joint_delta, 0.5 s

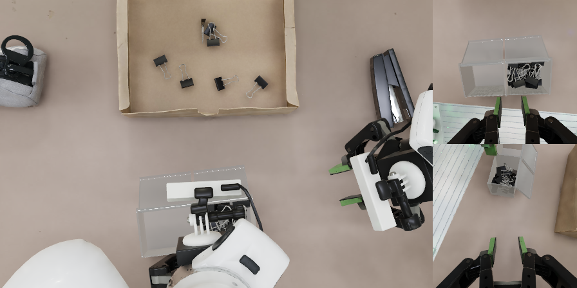R joints 78 -41 -63 -156 -3 136 -84, 329 -188 94, -19 53 -83, 94 34 0, 35. L joints -34 -10 -28 -139 2 132 -67, 240 -4 94, 10 1 -99, 12 -99 0, 35. Camera 362 -8 805, 3 -1 -100, 0 -100 1

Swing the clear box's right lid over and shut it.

R519511494487510529501540 L497460523450469535573466
